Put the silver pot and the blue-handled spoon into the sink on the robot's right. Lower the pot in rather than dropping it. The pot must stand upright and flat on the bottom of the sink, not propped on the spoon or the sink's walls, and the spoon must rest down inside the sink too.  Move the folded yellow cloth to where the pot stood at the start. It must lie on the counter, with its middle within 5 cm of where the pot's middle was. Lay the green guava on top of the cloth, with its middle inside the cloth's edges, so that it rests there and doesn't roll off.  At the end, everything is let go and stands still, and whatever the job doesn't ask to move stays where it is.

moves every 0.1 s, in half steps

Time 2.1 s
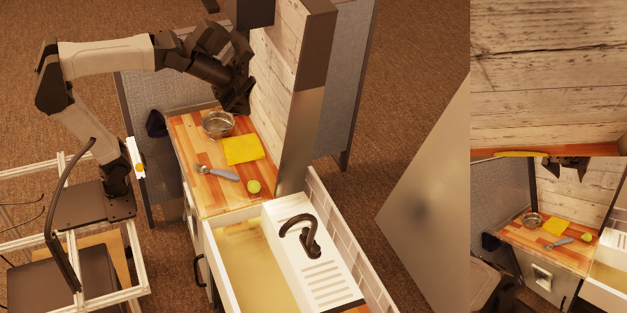C548 R509693471575560528534501406073

R483512493500500500461
R465522488501500499461
R447546491504512499474
R434570497505522503495
R443588508513554515511
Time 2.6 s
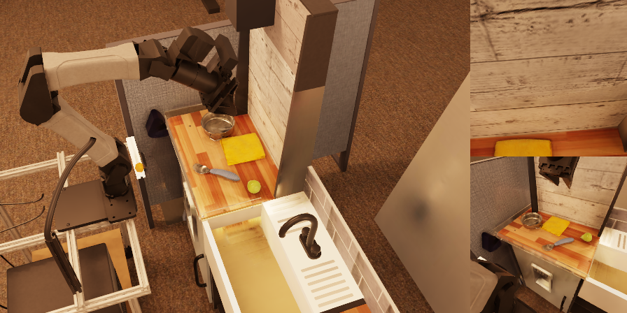C548 R500698470577558526529503404036

R455596516521582524500
R464596526525594526500
R461602532524596527500
R452604537524592527500
R451598541523588525500
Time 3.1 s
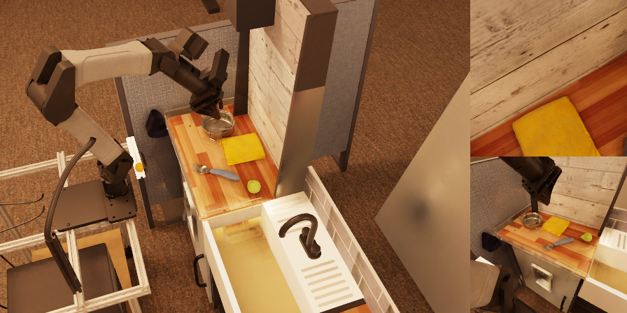C548 R492714481574568502485520403033

R449594539523588525500
R451586541523586525500
R455578543521582524500
R455574543520578522500
R461564534509554519500
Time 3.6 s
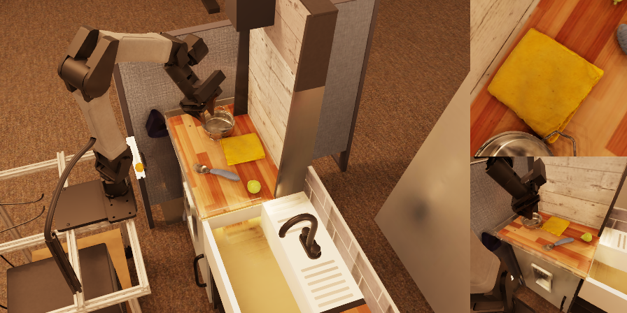C548 R483731492558580482442525422033

R468554531502532517500
R476534516499516511500
R486520505499508508500
R486512496498506507500
R489510494497504505500
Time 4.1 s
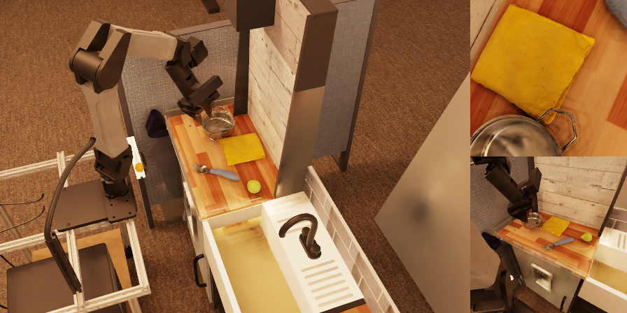C548 R481735495553582479434524429033

R489510494495502507500
R489510494495502507500
R489510494495500507500
R493510495
R495506497
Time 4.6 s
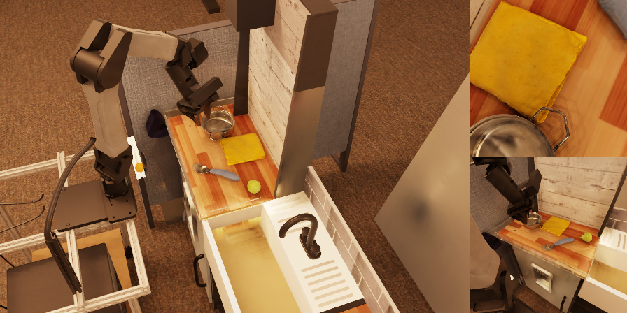C548 R480736494551583477433521429033

R497504500
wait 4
R508514501500500497500
R516530500
R523544501503498495500
R526552499503498495500
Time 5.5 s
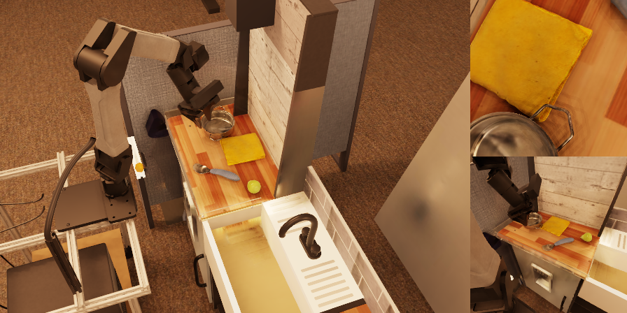C548 R480740495551583478434522429033

R516548488499500499500
R511540482497502500500
R507526483
R504516483
R504510486
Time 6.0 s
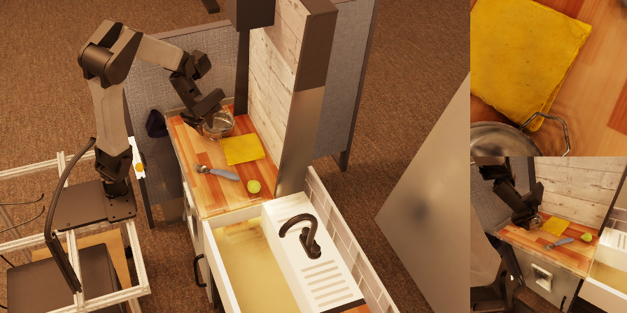C548 R481745494551583477433521429033

R504508489
R502508487
R502508487
R502506487
R502502493
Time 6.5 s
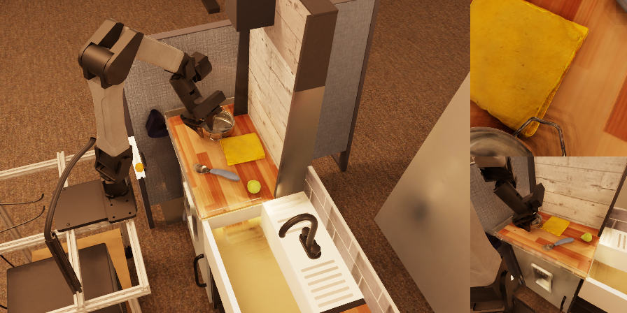C548 R481746493550583476433520429033

hold
hold
hold
R501498499499500499467
R501498499499500499467
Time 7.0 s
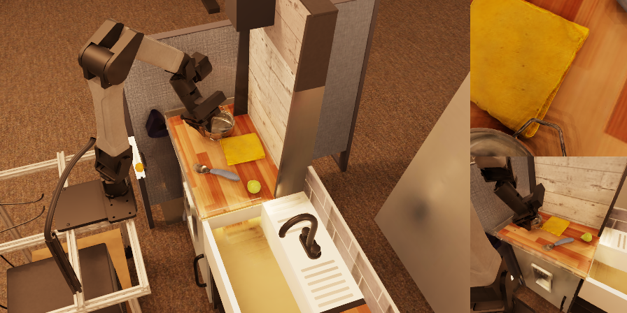C548 R481746493551583476433521429012

R501498499499500499480
hold
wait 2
R503478500
R505456503503500497497
R503446500501500499497
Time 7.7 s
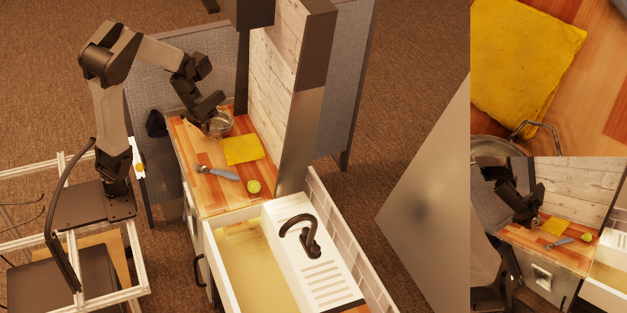C548 R481745492550583476433520428004

R503440500501500499497
R504452502
R504468502
R504480502
R505480503
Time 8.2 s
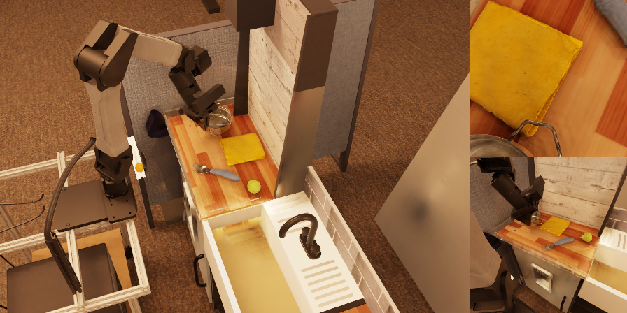C548 R481740492550583475433518428004

R508480506
R509482508
R509486508
R504492504
hold
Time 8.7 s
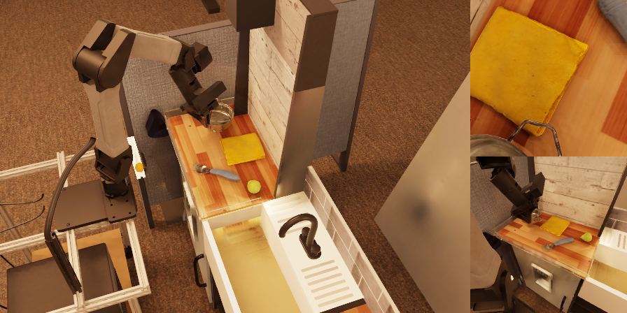C548 R482738492551583476433520429004

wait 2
R483482496499498501497
R466464492497498503497
R452432457491498505497
R441410427487500509497
R470426409488472508497
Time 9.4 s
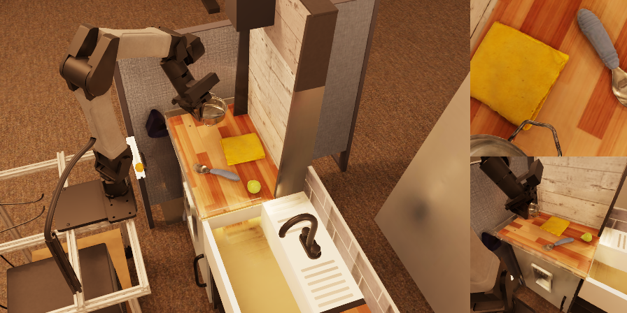C548 R477726487551583477435520427004

R500452404491442505497
R531486387493426504497
R543512385493418504497
R548518388497416503497
R552516396500414500497
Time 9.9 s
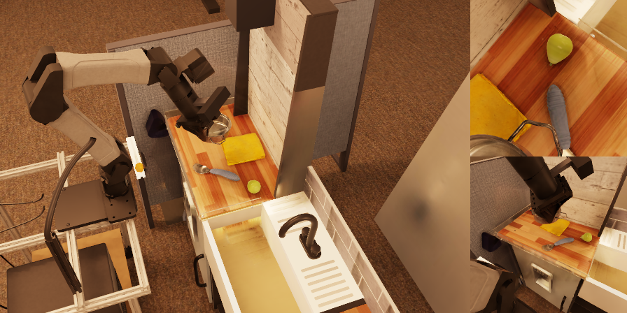C548 R484720459555583490456519412004

R557510396502418496497
R565508395503420495497
R561512390504424496497
R561512388504428496497
R561506385506432495497
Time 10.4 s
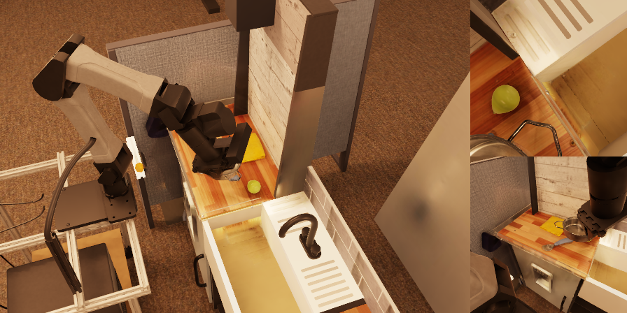C548 R494722429553585506481519404004

R560502386506434492497
R554506386507436496497
R542512388511440501497
R535514392514442504497
R532516394517444507497
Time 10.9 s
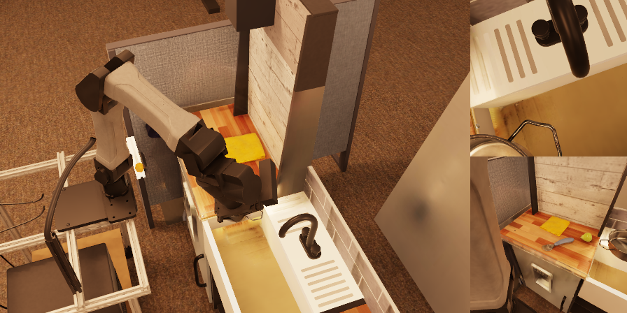C548 R505721402550584519505519402004

R526516402519442507497
R523518408524440509497
R526542418522448507497
R533566426521456508497
R563618450510476499497
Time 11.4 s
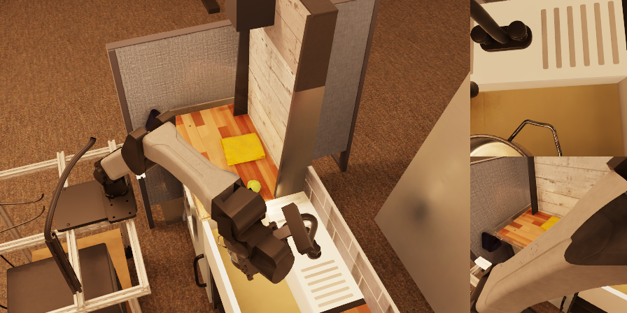C548 R517725372542585533534519408004

R596658466501492489497
R577676499502500490497
R572678512502500490497
R547660514505500493497
R528640507505500493497
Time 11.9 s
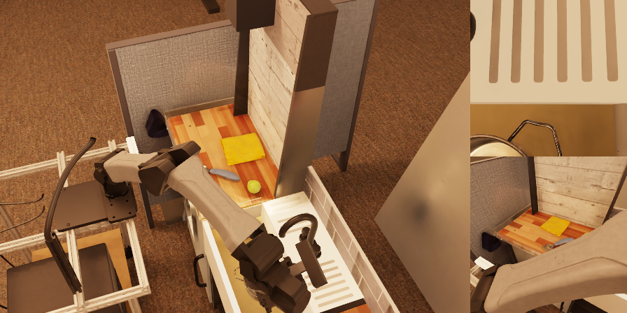C548 R525753370542585533537518409004

R513614499504502496497
R506598500506502498497
R497586508508502501497
R486582520512502505497
R483570526514502507497
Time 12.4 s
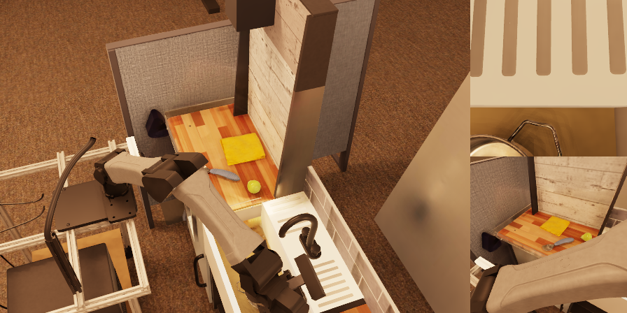C548 R526763369543584532537516408004

R486558526515502505497
R490548522512502505497
R492544521512502505497
R492544521512502505497
R489544521512502505497
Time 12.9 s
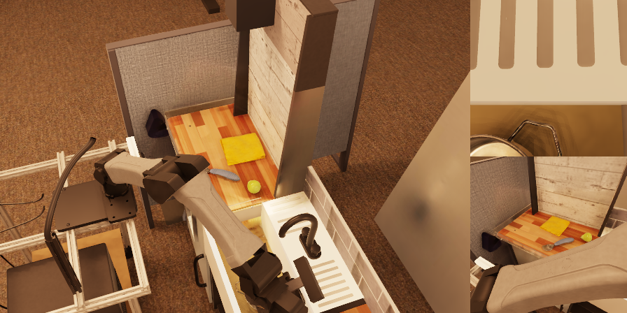C548 R525766370542584533536518408004

R492538521511502504497
R495522515508502501497
R499506508
hold
hold
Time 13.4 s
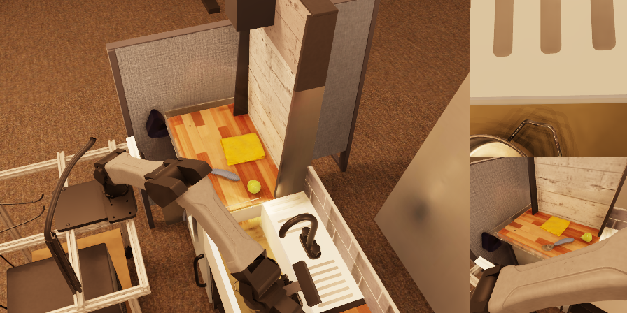C548 R524770372542583536535522409004

hold
R499502501500498500519
R499500501500498500519
R499500501499498501517
hold
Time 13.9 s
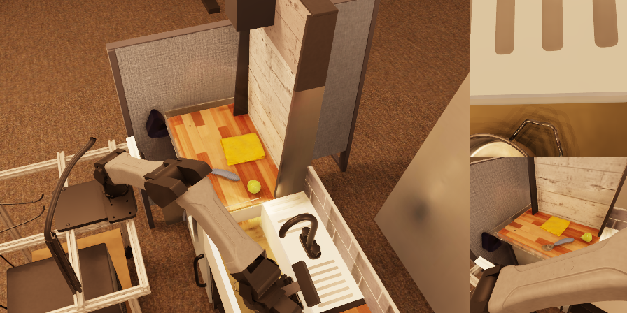C548 R524770373542583537535523409023

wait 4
R499498496
R499498496
R499498496
R499498496
R499498496
hold
hold
R497464487
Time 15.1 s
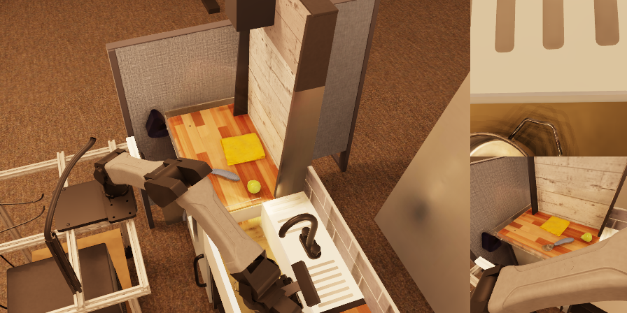C548 R524770372541583536535522409021

R496428477499502499500
R488386489503502500500
R474356507510504505500
R467324526512502508500
R472298535512502505500
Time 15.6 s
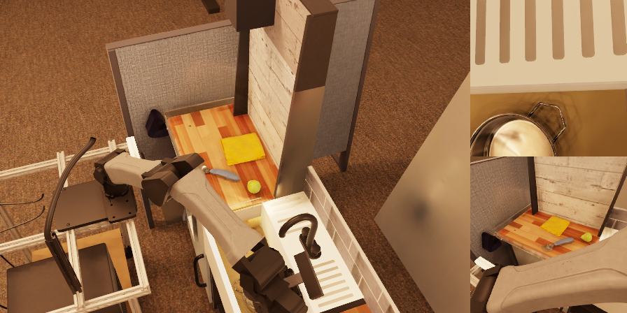C548 R522752371538585538534525409021

R510322542490518480500
R539360551471534459500
R517412597474546462500
R520442616477548462500
R509464625482550465500
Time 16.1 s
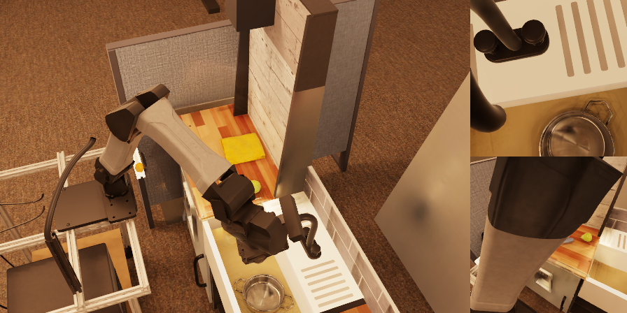C548 R515734390549584522519514403021

R489472630489554470500
R478474629492556473500
R473472633492558473500
R469474634493560474500
R463480634494562476500
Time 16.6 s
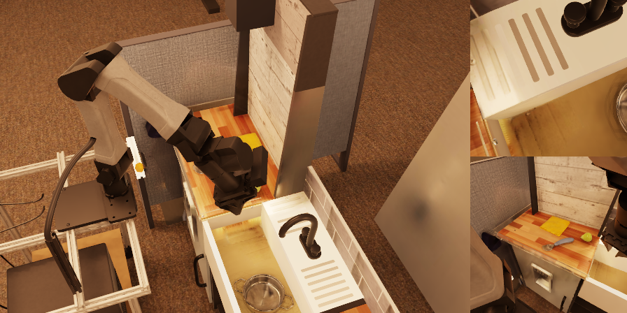C548 R504733421558582501495505400021

R457488629496564477500
R448496626496568480500
R450502616496568477500
R452506609496570477500
R459530590501538489500
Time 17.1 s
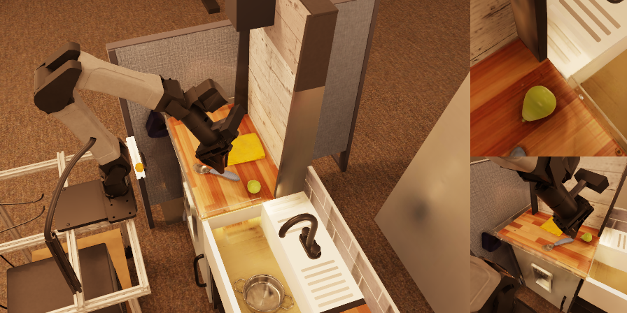C548 R495732451564574481473499404021

R466550576504504499500
R477546534507498505500
R488530516507498502500
R502508514509502498500
R505502514509502495500
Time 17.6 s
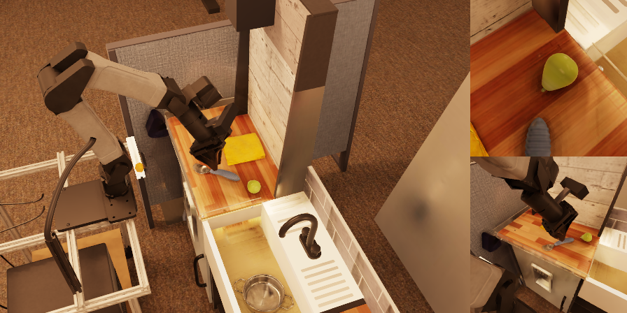C548 R491738455562576480472497404021

R502504514509502495500
R502502514507500496500
R501502510507500496500
R498502507
R497502505
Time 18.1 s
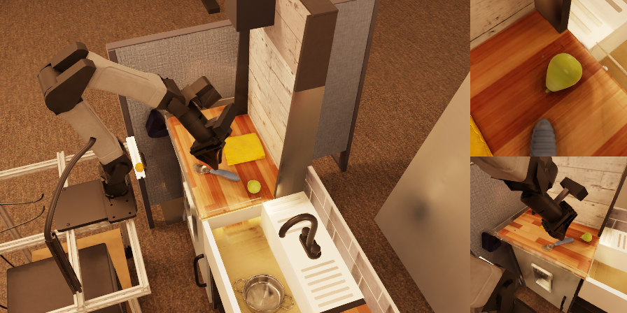C548 R492739456563575480471499404021

R498500504
R500498506
R500498503
R499498501
hold
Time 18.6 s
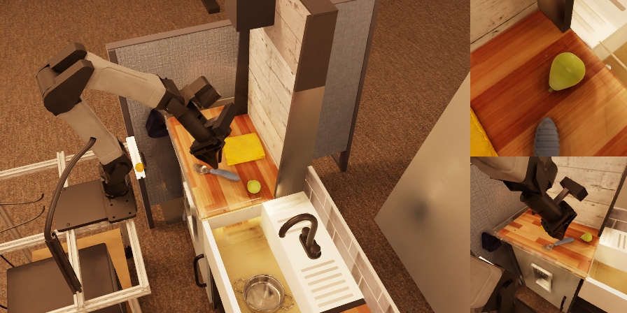C548 R492738457564575482471502404021

hold
hold
hold
R507514499500498500523
R517524501500494497523
R525534502502494496513
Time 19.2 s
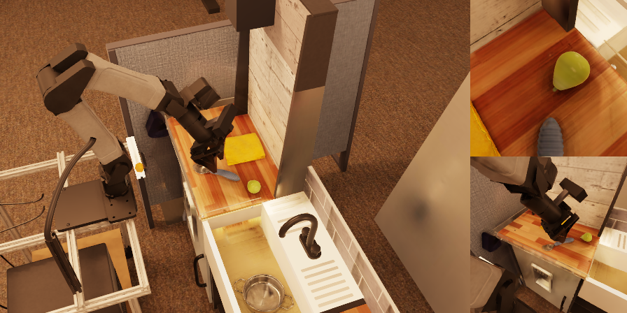C548 R492740458565574484473503404046

R533538501502494496500
R522536494499498499500
R510532491497500503500
R506520492
R505512493
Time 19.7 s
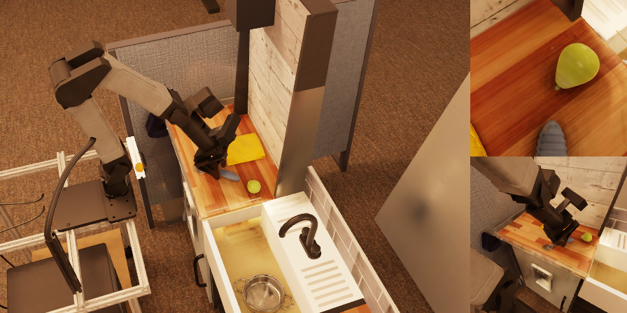C548 R494746457564575484474502404044

R505508493
R505506493
R502508493
R502508493
R500506494
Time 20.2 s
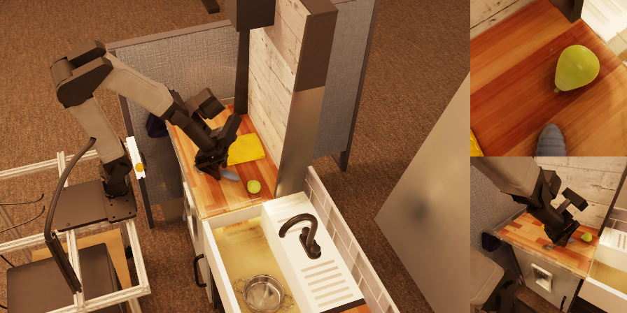C548 R494746457564575484474502404044

R502504496
R502504496
R502502496
R500502497
R500502497
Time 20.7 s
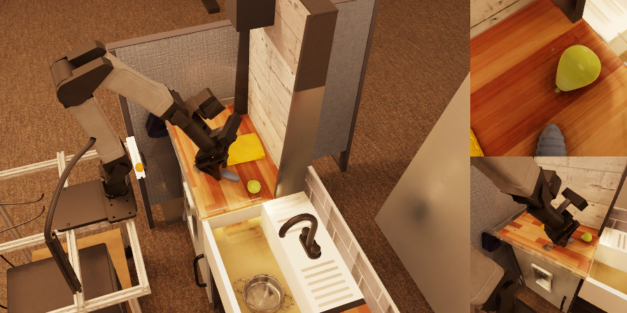C548 R494746457564575484475502403044

R500502497
R500502497
R500502497
R500502497
R500502497
R500502497500502500460
R500502497500502500460
R499502496499502501470
R496500496499502501483
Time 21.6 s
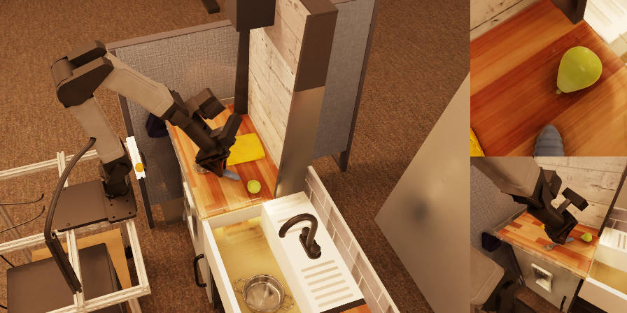C548 R495746457564575485475502403018

R496500496499502501483
R496500496499502501483
R493480501
R490458506500500497490
R481448503500502500490
R482440500
R490452504
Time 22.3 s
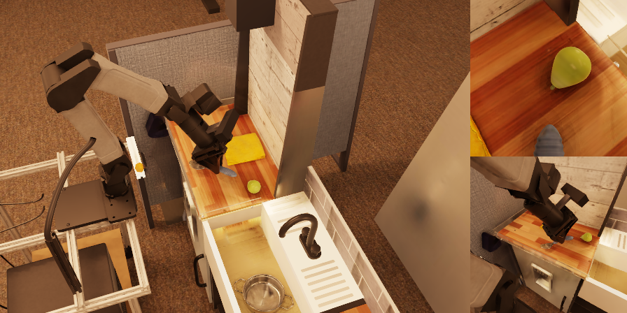C548 R492742457564575485475502403018

R493468501
R494480502
R500482503
R504478504
R507478507
